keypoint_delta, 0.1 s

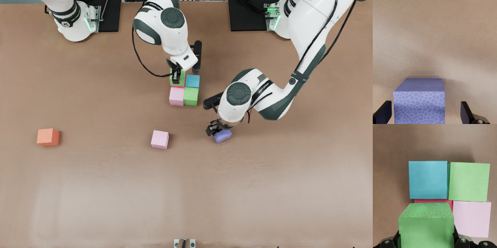R -49 929 546, 0 100 4, -7 4 -100, 59. L 139 985 320, 1 100 3, 91 -2 41, 89. Camera 1034, -1 94 33, 100 1 0

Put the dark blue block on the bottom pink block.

R502500500497503452502497531 L494508496463501477534498512
